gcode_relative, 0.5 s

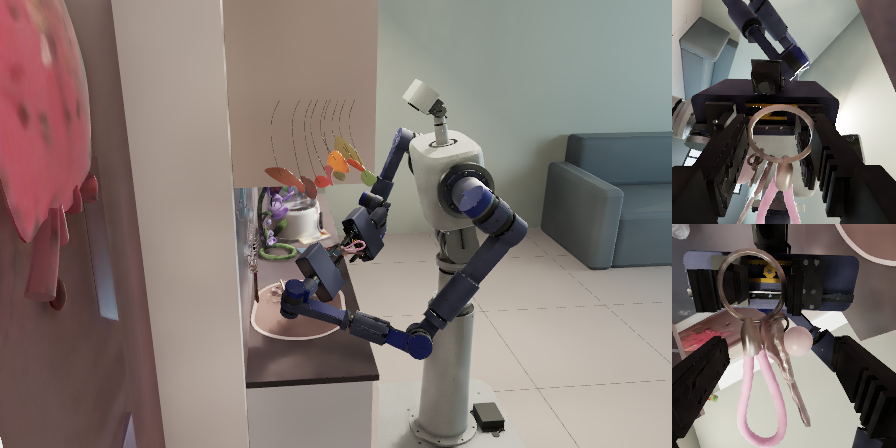R 335 161 191, 53 83 -18, -46 11 -88, 52. L 370 159 186, -52 -83 20, 50 -10 86, 29. Camera 534 1778 871, -9 -93 -34, -100 10 0

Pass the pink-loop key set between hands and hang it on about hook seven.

T1 G91 G1 X4.4 Y3.6 Z0.4 A0.3 B0.2 C-0.1 S0.0
T2 G91 G1 X0.0 Y0.2 Z-0.2 A-0.1 B-0.3 C0.1 S0.0
